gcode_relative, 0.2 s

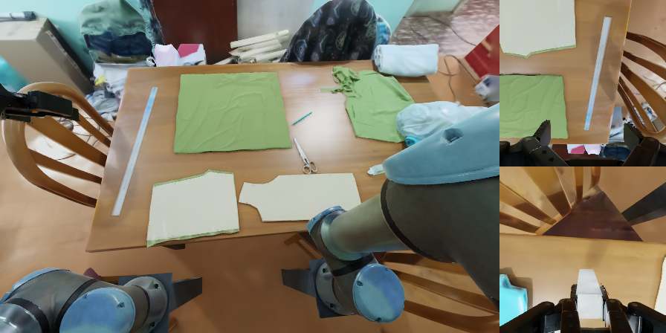R 254 -623 116, 0 0 -100, -7 100 0, 26. L 374 357 421, 46 -2 -89, 1 100 -2, 88. Camera 73 0 757, 44 -7 -90, -8 -100 3

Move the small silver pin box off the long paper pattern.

T1 G91 G1 X0.0 Y-0.3 Z-8.9 A0.0 B0.0 C0.0 S0.8
